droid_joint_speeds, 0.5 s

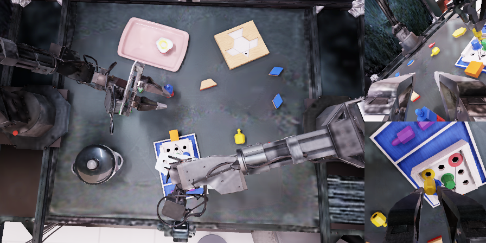R joints 17 28 -10 -1 71 -56, -127 -13 71, 1 0 -100, 30 95 0, 16. L joints 27 10 57 48 -63 21, 46 58 115, -27 -94 -21, -72 34 -60, 29. Camera -104 4 708, 15 1 -99, 4 -100 0

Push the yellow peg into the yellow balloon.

[0.01, 0.03, 0.04, -0.02, -0.05, 0.02, 0.98, 0.00, 0.00, 0.00, 0.00, 0.00, 0.00, 0.57]
